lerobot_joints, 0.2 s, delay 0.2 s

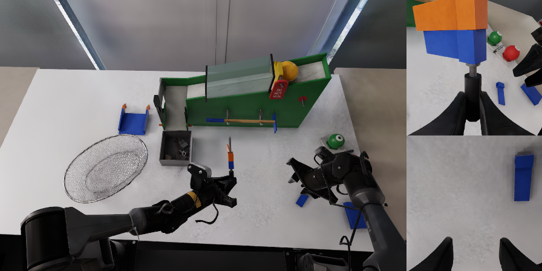R joints -2 77 -46 16 62 27, 225 -263 134, 7 21 -98, -63 -75 -21, 43. L joints -67 87 -32 -22 -30 -26, 215 -50 176, 57 -72 -39, -49 -68 54, 14. Camera 3 0 875, 46 5 -89, 6 -100 -2
{"right_j1.pos": -2.5, "right_j2.pos": 76.6, "right_j3.pos": -45.6, "right_j4.pos": 16.3, "right_j5.pos": 61.6, "right_j6.pos": 27.1, "right_grip.pos": 43, "left_j1.pos": -67.5, "left_j2.pos": 87.1, "left_j3.pos": -32.3, "left_j4.pos": -22.1, "left_j5.pos": -30.4, "left_j6.pos": -25.7, "left_grip.pos": 14}

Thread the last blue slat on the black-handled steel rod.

{"right_j1.pos": -4.0, "right_j2.pos": 80.7, "right_j3.pos": -42.9, "right_j4.pos": 7.8, "right_j5.pos": 56.3, "right_j6.pos": 25.4, "right_grip.pos": 44, "left_j1.pos": -67.5, "left_j2.pos": 87.1, "left_j3.pos": -32.3, "left_j4.pos": -22.1, "left_j5.pos": -30.4, "left_j6.pos": -25.7, "left_grip.pos": 0}
